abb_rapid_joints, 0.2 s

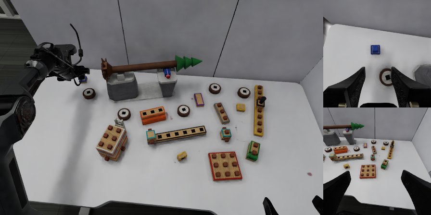R joints -4 0 -25 14 57 -14, 118 -274 240, 90 13 -42, 13 -99 -2, 100. L joints 10 127 -104 1 42 -2, 546 400 94, 45 9 -89, 20 -98 0, 52. Camera 13 -10 697, 57 6 -82, 11 -99 0
T_ROB_R: MoveAbsJ [-4.5,0.4,-24.7,14.4,56.7,-14.4], vmax, fine, tool0;
T_ROB_R: g_MoveTo 99.8;
T_ROB_L: MoveAbsJ [9.5,127.4,-104.4,0.5,42.4,-2.1], vmax, fine, tool0;
T_ROB_L: g_MoveTo 51.5;

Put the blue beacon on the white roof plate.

T_ROB_L: MoveAbsJ [10.4,132.3,-109.5,0.5,40.1,-1.8], vmax, fine, tool0;
T_ROB_L: g_MoveTo 50.9;
